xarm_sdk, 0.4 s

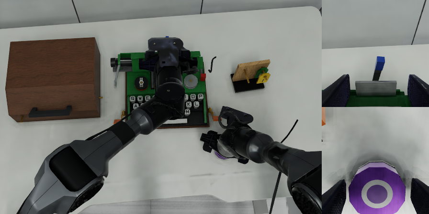R 254 -207 19, 14 -7 -99, -41 -91 1, 69. L 500 -64 150, 88 -3 -48, -3 -100 0, 61. Camera 23 -17 946, 37 -2 -93, -7 -100 0
right.set_servo_cartesian([254.4, -207.0, 19.0, 179.3, -8.9, -24.2])
right.set_gripper_position(590)
left.set_servo_cartesian([500.4, -64.3, 150.2, 179.9, -61.2, -1.8])
left.set_gripper_position(518)

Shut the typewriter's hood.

right.set_servo_cartesian([254.6, -207.3, 19.1, 179.3, -8.9, -24.2])
right.set_gripper_position(595)
left.set_servo_cartesian([508.4, -62.3, 146.7, 179.9, -60.9, -1.8])
left.set_gripper_position(437)
